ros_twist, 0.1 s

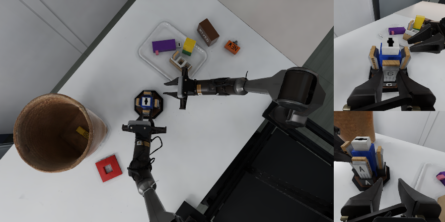R 430 -75 78, 72 52 -46, 59 -81 -1, 32. L 431 54 92, 51 -71 -49, -81 -59 0, 26. Camera 335 44 938, 5 -6 -100, -77 -64 0

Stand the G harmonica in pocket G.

right_twist: {linear: {x: -0.029, y: -0.136, z: 0.055}, angular: {x: 0.03, y: 0.00, z: -0.40}}
right_gripper: {position: 0.058}
left_twist: {linear: {x: 0.005, y: -0.004, z: -0.015}, angular: {x: 0.00, y: 0.00, z: 0.00}}
left_gripper: {position: 0.000}
